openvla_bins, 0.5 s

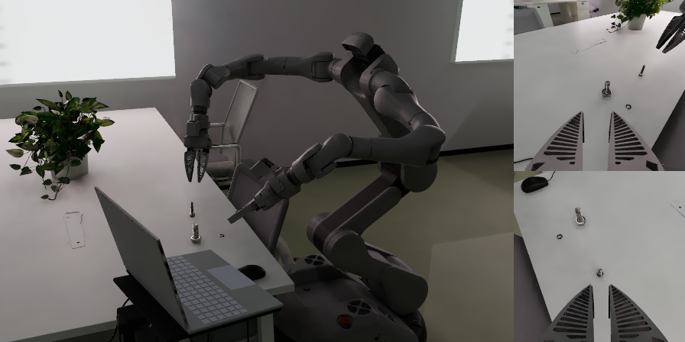R -231 27 1953, -6 100 -7, -99 -5 15, 26. L -62 138 1620, -69 50 52, 41 -32 85, 46. Camera 829, 0 -94 -34

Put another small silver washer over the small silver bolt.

128 128 128 128 128 128 59 128 128 128 128 128 128 100
